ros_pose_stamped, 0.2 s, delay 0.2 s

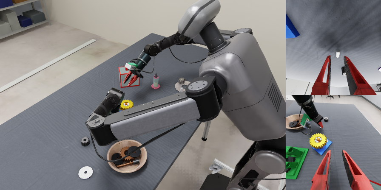R 504 -27 155, 21 79 -58, 98 -19 9, 29. L 449 239 35, 21 16 -96, -61 79 -1, 29. Camera -140 808 906, 42 -66 -63, -84 -54 0
right_pose: {position: {x: 0.5037, y: -0.0273, z: 0.1551}, orientation: {x: -0.673, y: -0.582, z: -0.376, w: 0.259}}
right_gripper: {position: 0.0292}
left_pose: {position: {x: 0.4486, y: 0.2390, z: 0.0351}, orientation: {x: -0.320, y: 0.938, z: 0.040, w: 0.127}}
left_gripper: {position: 0.0293}

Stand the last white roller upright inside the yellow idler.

right_pose: {position: {x: 0.5037, y: -0.0273, z: 0.1551}, orientation: {x: -0.674, y: -0.581, z: -0.376, w: 0.259}}
right_gripper: {position: 0.0295}
left_pose: {position: {x: 0.4455, y: 0.2400, z: 0.0131}, orientation: {x: -0.321, y: 0.938, z: 0.039, w: 0.121}}
left_gripper: {position: 0.0303}
